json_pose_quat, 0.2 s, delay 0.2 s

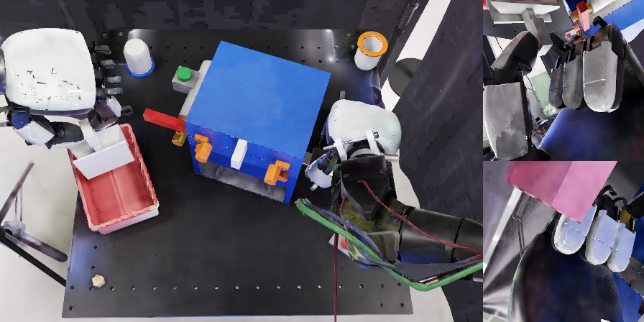R 445 -134 54, 24 56 -79, -92 39 0, 23, tips 33 93 70, 33 45 76, 25 75 6, 39 75 -6, 52 74 -22. L 427 177 173, -30 -24 -92, 50 -87 7, 11, tips 24 -85 65, 22 -47 69, 23 -72 9, 39 -70 -3, 56 -67 -12. Camera 149 -8 721, 40 -1 -92, 0 -100 1
{"right": {"position": [0.445, -0.134, 0.054], "rotation": [0.270, -0.522, 0.789, 0.177], "gripper": 0.023, "thumb": [0.033, 0.093, 0.070], "index": [0.033, 0.045, 0.076], "middle": [0.025, 0.075, 0.006], "ring": [0.039, 0.075, -0.006], "little": [0.052, 0.074, -0.022]}, "left": {"position": [0.427, 0.177, 0.173], "rotation": [0.082, 0.949, 0.246, -0.181], "gripper": 0.011, "thumb": [0.024, -0.085, 0.065], "index": [0.022, -0.047, 0.069], "middle": [0.023, -0.072, 0.009], "ring": [0.039, -0.070, -0.003], "little": [0.056, -0.067, -0.012]}}

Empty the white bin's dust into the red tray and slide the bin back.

{"right": {"rotation": [0.270, -0.522, 0.790, 0.177], "gripper": 0.000, "index": [0.033, 0.044, 0.076]}, "left": {"position": [0.454, 0.187, 0.169], "rotation": [0.125, 0.890, 0.330, -0.289], "gripper": 0.000}}
